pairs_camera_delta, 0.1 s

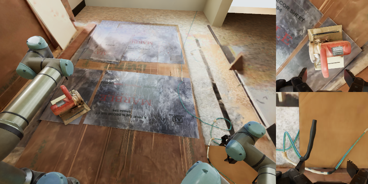R 520 371 873, -1 67 74, -9 74 -67, 88. L -503 -72 924, -12 50 86, -83 42 -36, 80. Camera 974, 2 -67 -75

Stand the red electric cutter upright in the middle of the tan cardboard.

R: position x=+9 y=-51 z=-39 rotation rx=+0.0 ry=+0.1 rz=-0.2 | L: position x=-20 y=-6 z=+50 rotation rx=-2.9 ry=-4.4 rz=-5.9 grip=-5
